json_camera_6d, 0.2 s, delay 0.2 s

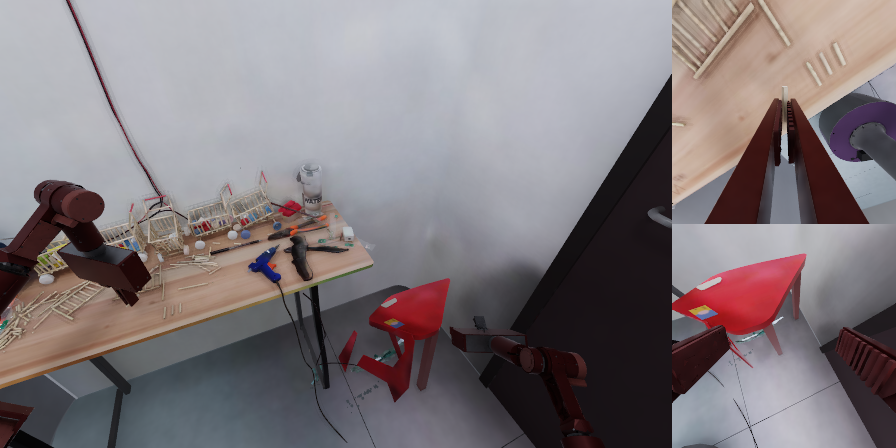R 408 329 893, 2 16 99, 100 1 -2, 92. L -493 180 698, 1 78 62, 96 16 -21, 3. Base. Camera 647, -1 -79 -61
{"right": {"position": [0.408, 0.329, 0.893], "rotation": [0.012, -0.987, 0.160, 1.000, 0.009, -0.018], "gripper": 0.092}, "left": {"position": [-0.493, 0.180, 0.698], "rotation": [0.266, -0.601, 0.754, 0.964, 0.159, -0.213], "gripper": 0.003}, "base": [0.000, 0.000, 0.000]}

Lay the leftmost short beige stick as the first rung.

{"right": {"position": [0.408, 0.329, 0.893], "rotation": [0.012, -0.987, 0.158, 1.000, 0.009, -0.018], "gripper": 0.092}, "left": {"position": [-0.480, 0.192, 0.709], "rotation": [-0.014, -0.620, 0.784, 1.000, -0.014, 0.007], "gripper": 0.002}, "base": [0.000, 0.000, 0.000]}
